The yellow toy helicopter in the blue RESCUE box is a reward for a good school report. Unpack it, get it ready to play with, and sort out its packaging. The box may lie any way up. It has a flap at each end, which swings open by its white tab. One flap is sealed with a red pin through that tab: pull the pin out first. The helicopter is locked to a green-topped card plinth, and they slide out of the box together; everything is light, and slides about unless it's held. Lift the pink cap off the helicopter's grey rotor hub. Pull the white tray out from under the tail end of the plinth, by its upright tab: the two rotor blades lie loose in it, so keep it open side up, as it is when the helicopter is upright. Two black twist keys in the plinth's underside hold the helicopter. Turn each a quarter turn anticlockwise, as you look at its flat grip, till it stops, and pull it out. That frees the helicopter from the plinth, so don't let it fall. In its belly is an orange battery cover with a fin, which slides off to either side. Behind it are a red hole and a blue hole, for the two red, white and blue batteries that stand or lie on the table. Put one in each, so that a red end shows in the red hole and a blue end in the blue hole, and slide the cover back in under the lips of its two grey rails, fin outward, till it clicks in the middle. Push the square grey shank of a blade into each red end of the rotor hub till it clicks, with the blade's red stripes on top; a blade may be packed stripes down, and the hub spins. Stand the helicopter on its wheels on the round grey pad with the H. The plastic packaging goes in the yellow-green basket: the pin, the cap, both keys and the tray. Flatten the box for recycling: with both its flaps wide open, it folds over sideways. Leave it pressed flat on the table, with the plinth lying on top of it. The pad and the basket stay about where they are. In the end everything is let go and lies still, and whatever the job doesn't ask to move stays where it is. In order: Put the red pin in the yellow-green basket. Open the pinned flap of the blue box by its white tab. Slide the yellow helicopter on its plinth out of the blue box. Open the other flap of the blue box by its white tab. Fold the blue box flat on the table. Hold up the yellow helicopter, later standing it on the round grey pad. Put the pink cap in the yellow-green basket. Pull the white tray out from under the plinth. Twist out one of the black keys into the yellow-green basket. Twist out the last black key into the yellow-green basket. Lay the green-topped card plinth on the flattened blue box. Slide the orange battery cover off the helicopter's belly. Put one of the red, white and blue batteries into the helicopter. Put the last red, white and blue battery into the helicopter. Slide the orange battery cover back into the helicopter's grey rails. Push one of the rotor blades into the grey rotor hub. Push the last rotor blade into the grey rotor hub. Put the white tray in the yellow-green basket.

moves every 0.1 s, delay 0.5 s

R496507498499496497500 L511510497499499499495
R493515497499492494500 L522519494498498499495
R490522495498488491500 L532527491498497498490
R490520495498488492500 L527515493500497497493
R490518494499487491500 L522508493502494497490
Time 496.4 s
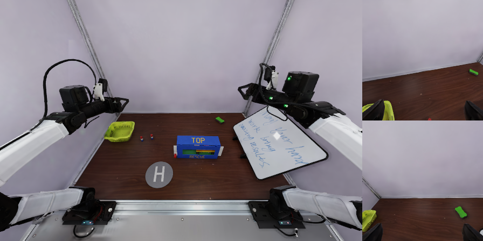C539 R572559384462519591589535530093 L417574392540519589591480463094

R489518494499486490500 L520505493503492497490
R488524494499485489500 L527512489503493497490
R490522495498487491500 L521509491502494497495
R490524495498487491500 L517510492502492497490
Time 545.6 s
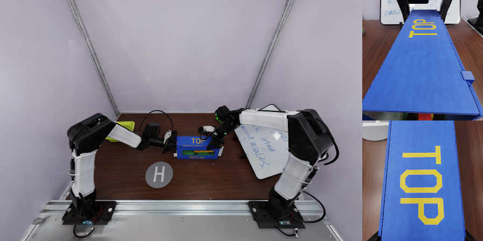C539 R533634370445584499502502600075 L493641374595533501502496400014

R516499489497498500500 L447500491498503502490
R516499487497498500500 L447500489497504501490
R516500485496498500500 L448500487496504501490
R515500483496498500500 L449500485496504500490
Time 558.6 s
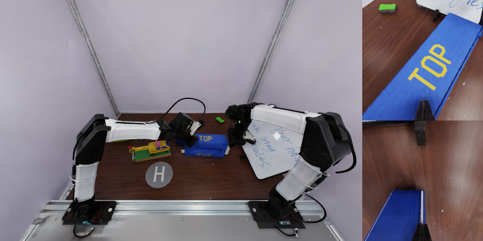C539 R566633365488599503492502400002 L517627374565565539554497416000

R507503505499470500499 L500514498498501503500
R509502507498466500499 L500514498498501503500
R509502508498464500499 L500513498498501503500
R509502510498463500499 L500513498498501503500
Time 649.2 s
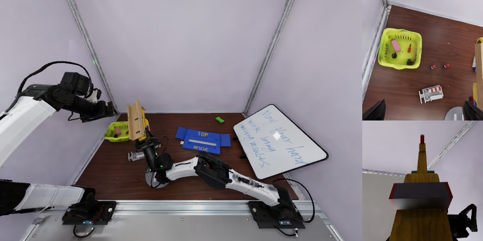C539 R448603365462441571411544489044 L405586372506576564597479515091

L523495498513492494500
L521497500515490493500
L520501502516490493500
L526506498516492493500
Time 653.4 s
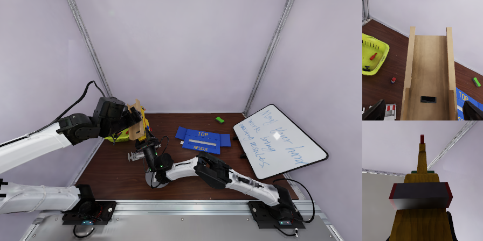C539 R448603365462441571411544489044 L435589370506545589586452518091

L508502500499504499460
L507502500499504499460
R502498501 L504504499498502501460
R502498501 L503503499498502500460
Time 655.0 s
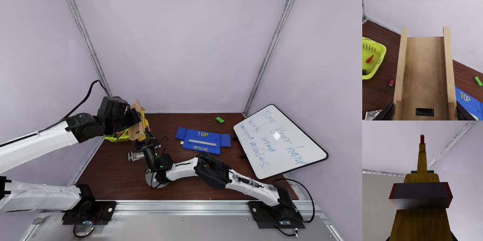C539 R448604365462441571411544489044 L436590373509546589587453516064

R498502502 L493490496
R498502501 L494488497
R498501500 L494487498503498499490
R498501500 L495487498503498499490
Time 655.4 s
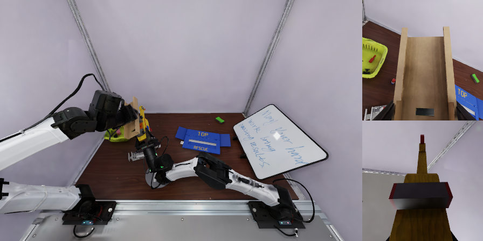C539 R448603365463440571410542489044 L434584370510547588587454515064

L495488499503498499490
L496492500
L497498500
hold
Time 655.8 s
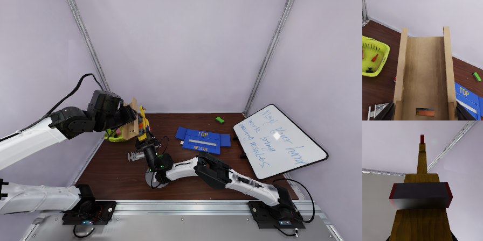C539 R449603365463440571410543489044 L434585369510549587588455516064

hold
hold
hold
L501502500
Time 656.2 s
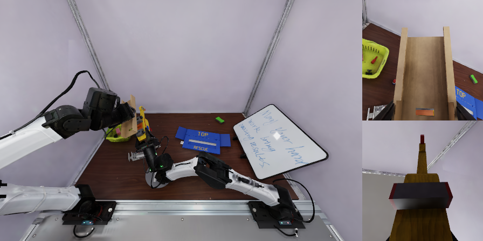C539 R448604365462441571411544489044 L433581369510546588587453515064

L501502500
L501502500
L500502501
L501502501
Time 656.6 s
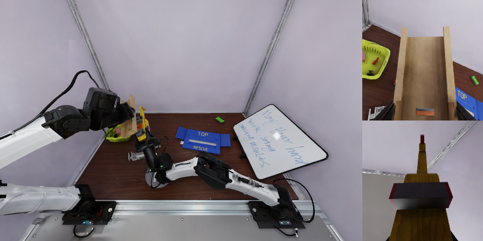C539 R448604365462441571411544489044 L432581369509546588587454516064

L501502501
L487505496497503503490
L473508492495505505490
R504485496 L468516492493509508490
R509471493 L470524493492512510490
R513457490 L482532495491516511490
R513453490 L494531498491516510490
R518442488501500504490 L505529503491518509490
R520443486501500503490 L514525508493519507490
R521451485 L518527513492520507490
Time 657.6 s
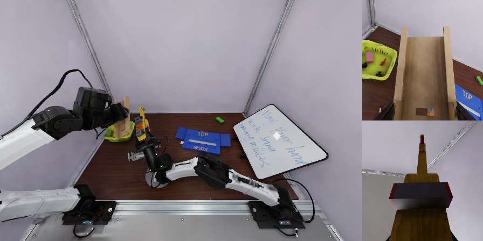C539 R448604365462441571411545489044 L424581368507548588588456517064

R517462487 L516523512494516505490
R519463486 L524519516496517504490
R522464486 L532517519497517503490
R525464485499502497490 L537516523498518503490
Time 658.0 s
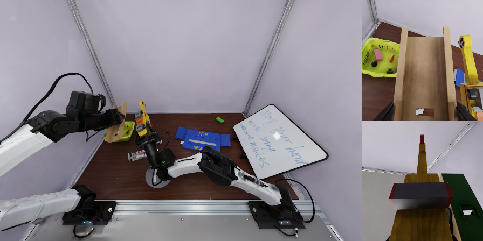C539 R451593364462441571411544489044 L419588368511555583593465511064

R522468487 L532510520499516502490
R525465486 L537505520501516500490
R528468486 L541498521503516499490
R531471486499501496490 L548497524504517498490
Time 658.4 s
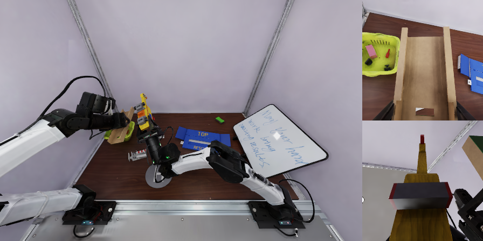C539 R457581361463439570410542488044 L422596372516564575596473502064

R526476488499501497490 L541497521504514498490
R528475488 L540499520504513498490
R530477487 L541497520504513498490
R532482485499501495490 L548498523504515498490
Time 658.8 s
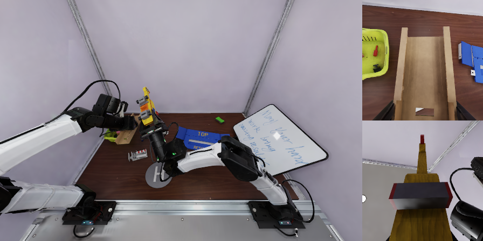C539 R462572358463439570410541489044 L428604376520571568597478494064

R526486488499502496490 L541497519504513497490
R526486488499502497490 L541499517503512498490
R524490489499502496490 L542499517503512497490
R526495489499501494490 L550499520504514497490
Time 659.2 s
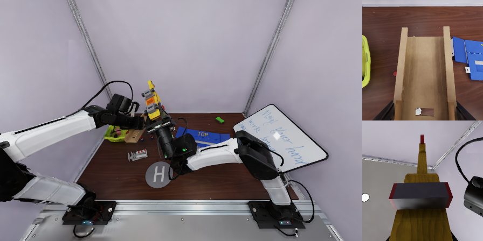C539 R471561354464439570409541489044 L439609382526573563597481482064

R521497491499501495490 L542500517504512497490
R513498494499501496490 L541502515503512498490
R505502496499501496490 L543501514504512498490
R498510498499501494490 L550501517504513497490
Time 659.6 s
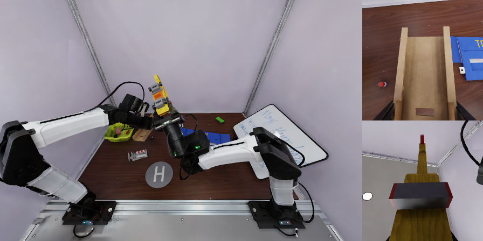C539 R480554351464438570409540489044 L449612387530574560595483474064

R497512498499501494490 L542501513503512497490
R497512498499501494490 L541504512503512498490
R497512498499501494490 L542503513503512498490
R498510499499501495490 L549504515504513498490
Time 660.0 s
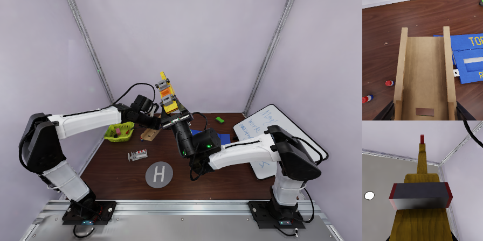C539 R487550349465438570409539489044 L460616391534575556593484465064

R499504499500501497490 L543503511503512497490
L542506508503512498490
R503497500 L542506508503512498490
R503497500 L549506511504513498490
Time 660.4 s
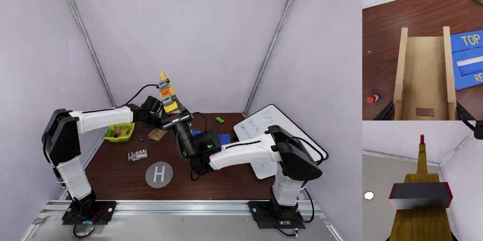C539 R487551348464439570409540489044 L469620395537576553590486459064

R503497500 L542505508503511498490
R502498500 L541509506503511498490
L541510505503511499490
L546511507504512499490
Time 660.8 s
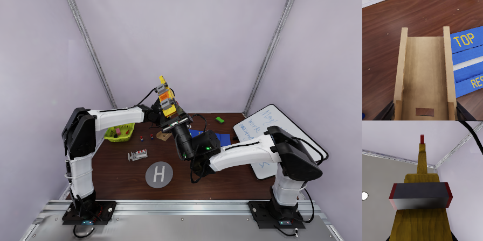C539 R485554348462441571411545489044 L481625399540577550586488450064

L540509505503511499490
L538513502502511500490
L538513502502511500490
L543514504503512500490
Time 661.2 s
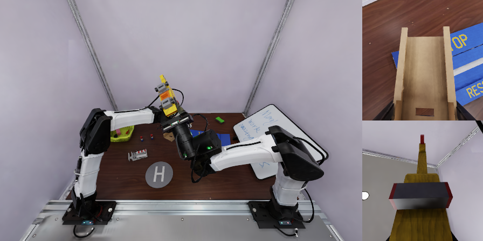C539 R486553348462441571411544490044 L492630401542577548582491443064

L535514500502510501490
L531520497501510502490
L526522497500509502490
L525519500501508501490
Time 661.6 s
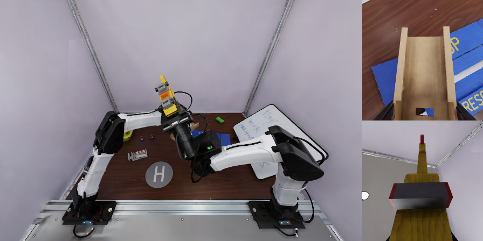C539 R486553348462441571411545490044 L503635403545576547577494437064

L518521500500507500490
L511520497499505500490
L507516497500504499490
L507511498500504498490
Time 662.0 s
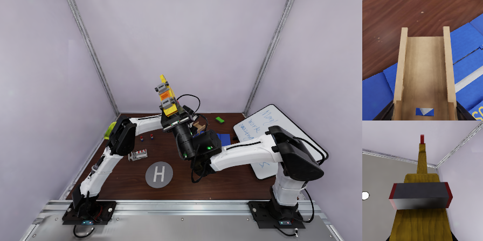C539 R486553348462441571411544490044 L514641405547576545572496431064

L507512498500504498490
L507513498500504498490
L507514498500504498490
L506516497500504498490
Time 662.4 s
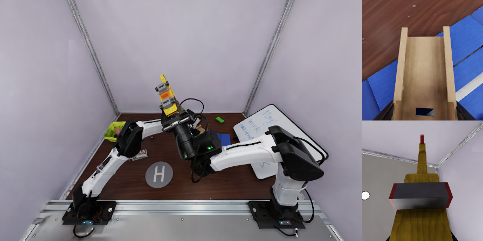C539 R486553348462440571411544490044 L518648405546577544570498429064

L506517497500503498490
L506513497500503498490
L507509498500503498490
L506507498500503498490
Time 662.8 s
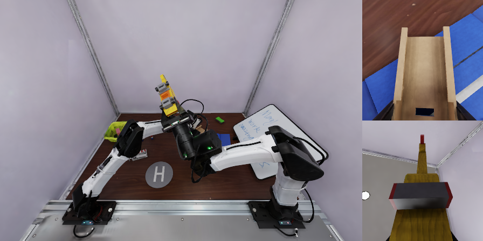C539 R486553348462440571411544490044 L518649405547577544570498429064

L506507498499503498490
L505507498499503498490
L505507498499503498490
L505506497499503499490
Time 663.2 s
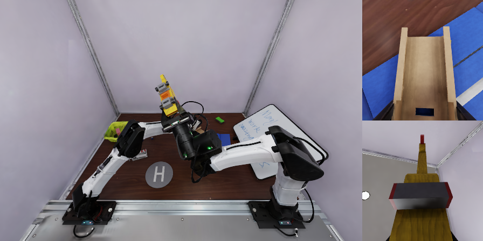C539 R486553348462440571411544490044 L518652405547577544570499429064

L503506497499503499490
L502506497
L501506497
L499506497
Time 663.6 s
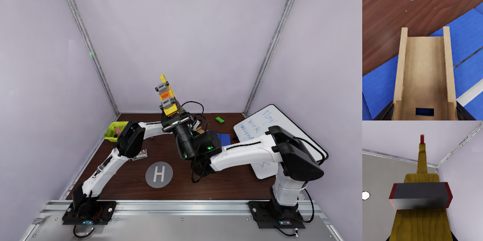C539 R486553348462440571411544490044 L518652405547576544570498428064

L499506497
L498506498
L498506498
L498506497
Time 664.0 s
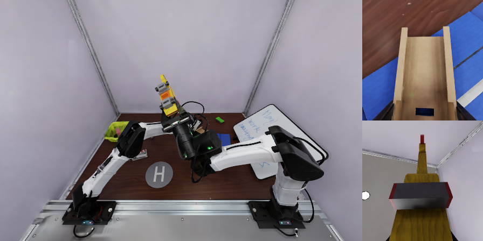C539 R486553348462440571411544490044 L520652405549575544568498427064

L498506497
L498506498
L498506497
L497506497
L497506497498500502523
L497506497498500502523
L497506497498500502521
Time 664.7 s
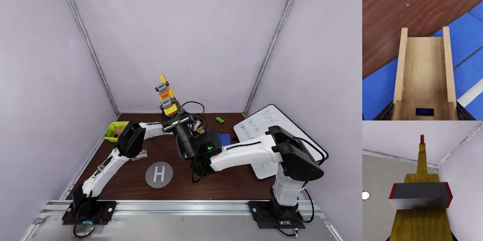C539 R486553348462440571411544490044 L520652405550574544568498426064

L499496501
L499493503
L499493503
L499493502
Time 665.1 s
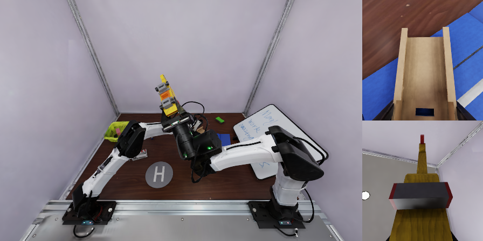C539 R486553348462440571411544490044 L520653405550575543567497426074

R496515501500501493490 L498478503
R494530503500502485490 L497463503
R493533503500502484490 L497460504501499499500
R492536503500503480490 L489455513502500492491
R493533503501503480490 L479454520502500486491
R495527503502503482490 L476453521503501485493
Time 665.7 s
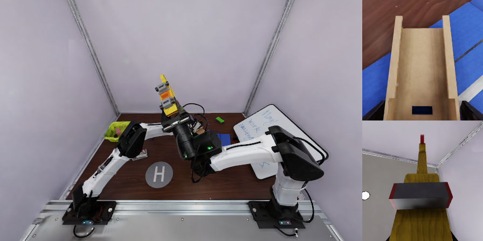C539 R486553348462441571411544490044 L520655404550576541567497426085

R496526503502502482490 L471444532505500480485
R497523503503502483490 L471444536507501477486
R497525504503503483490 L472444534508503474490
R500516504503503487490 L484445528510504477500
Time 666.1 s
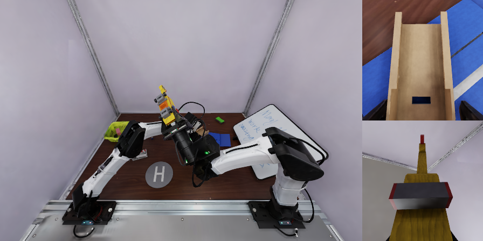C539 R484564348455449573419557490044 L518654402547580537566495425080

R500511505503503489490 L483443528511505477484
R500511505502503490490 L481443528511506477484
R500514505502503489490 L473443527510506476484
R501511505502503491490 L478445524511505480490
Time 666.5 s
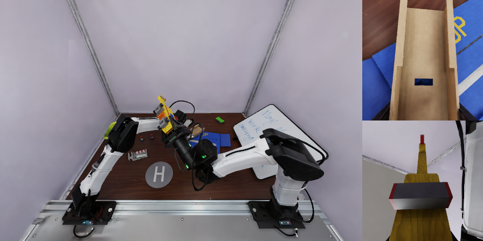C539 R482574349447457573429570490044 L507654406552579532567486427066

R502506504502502494490 L473444524511504481490
R503500504502502497490 L472442519512505481490
R504497504 L468440516511507480490
R504497504 L476441514512507482490
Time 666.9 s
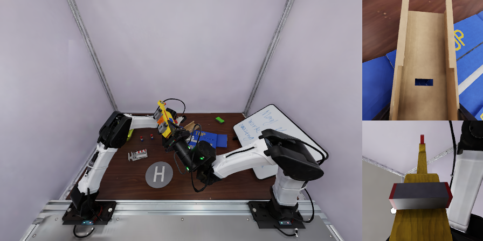C539 R481581349443464574439579492044 L497652411565570528563471428065

R504496504 L474435514514506482490
R504496504 L473433507514507483490
R503496503 L470431501514509483490
R503496501 L478434503515508486490
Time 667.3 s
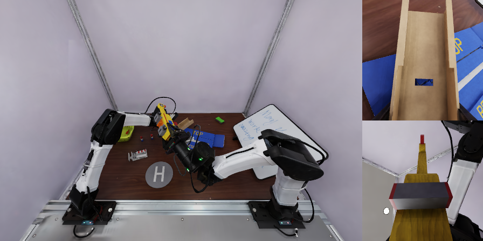C539 R481584349441467574444582492044 L488650415572564527560462429065

R502496500 L476434499515507488490
R502496499 L476436492514507490490
R502496499 L472435484513508491490
R502496499 L478441486512508492490
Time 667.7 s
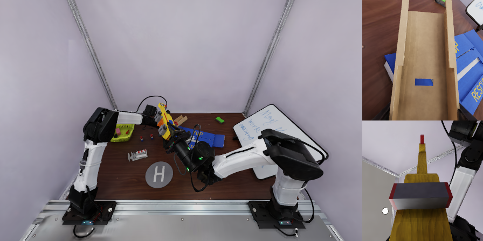C539 R481584350441467574445583493044 L477646418579556525555453431065

R502496499 L479442482513507494490
R502496499 L479445477512507496490
R502496500 L478445470511508498490
R502496500 L483448476511507498490
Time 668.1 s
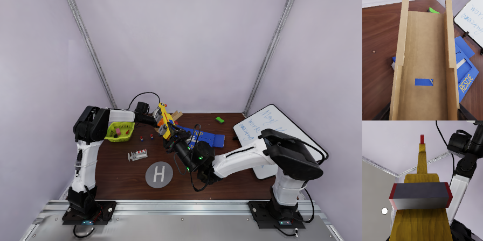C539 R481584350441467574446584494044 L469638418585548523548450428065

R502496499 L485448473512507499490
R501497499 L486451469512506500490
R501498500 L485451463512506501490
L488455470512505500490
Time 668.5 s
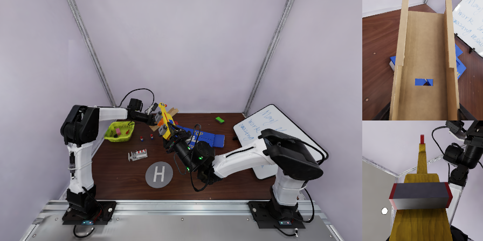C539 R481584350441467574446584494044 L462627412587544520543450425065

L490454469513505501490
L491457468513505502490
L492458461512505504490
L492462469512503503490
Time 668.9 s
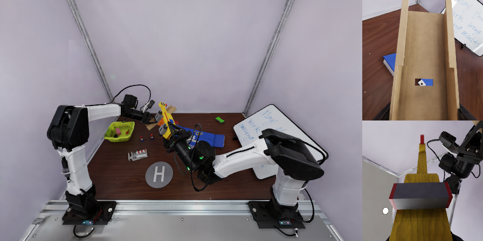C539 R482583350442466574445583494044 L458618405587545518540453421065

L495462468513503505490
L498466465513503506490
L500467460514503507490
L500470467513502506490
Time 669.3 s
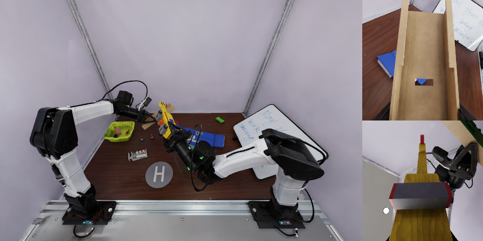C539 R482583350442466574445583494044 L456609396587546517538458418065

L500468468515502505490
L501468468515502506490
R499504501 L504464462517503506490
R500505503 L506464464515504503490
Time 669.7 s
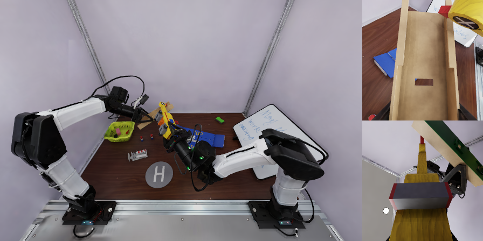C539 R482583350442466574445583494044 L455600387586549517537464415065

R501506506498502498490 L511459456516507501490
R501509509498503497490 L517457449517510500490
R501512510498504496490 L522453440518513500490
R501512511497504496490 L522456443516516497490
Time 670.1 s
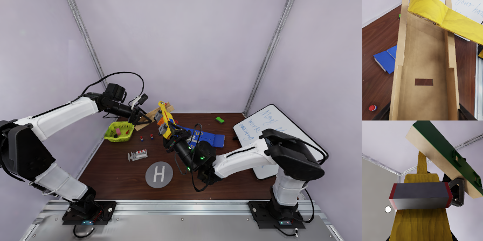C539 R481582349441464573443582494044 L454595380581555521542473413065

R501514513497505495490 L522458447514519494490
R501518516496506494490 L528455441515522494490
R501521518496507493490 L529459443513524493490
R501521519495507493490 L529459444512525492490
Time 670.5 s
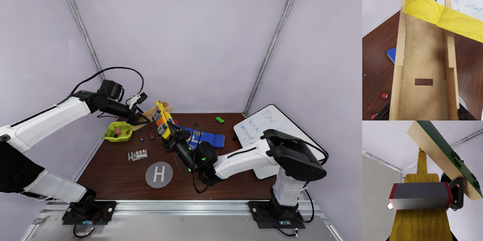C539 R481580347440462570441581494044 L452591376571562533552486416065

R501522519495507493490 L528461446510528490490
R501523521495507492490 L533456438513529491490
R501523521495507492490 L533456438512530490490
R501523521495507492490 L532456439512530490490
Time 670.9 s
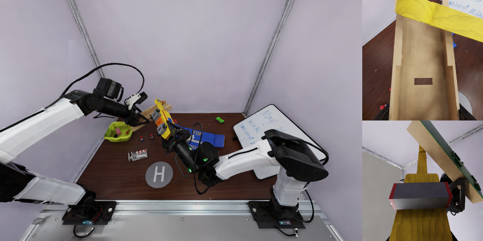C539 R481577345439459568439579493044 L452587372564564542558495419065

R501524521495508492490 L531457440510533488490
R501526522495508491490 L532459442509533488490
R501526523495508491490 L532459442509534488490
R501526523495508491490 L532459442509534488490
